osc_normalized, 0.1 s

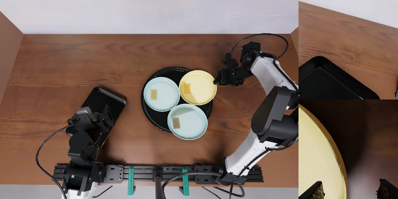R 410 -296 75, 14 23 -96, 3 -97 -23, 43. L 243 247 179, 96 5 -29, 11 -97 21, 85. Camera 63 32 797, 34 1 -94, 1 -100 -1

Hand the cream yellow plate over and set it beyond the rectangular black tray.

[0.002, 0.007, -0.019, -0.001, 0.004, 0.001, 0.05, 0.001, -0.017, 0.000, -0.022, 0.049, -0.007, -0.86]
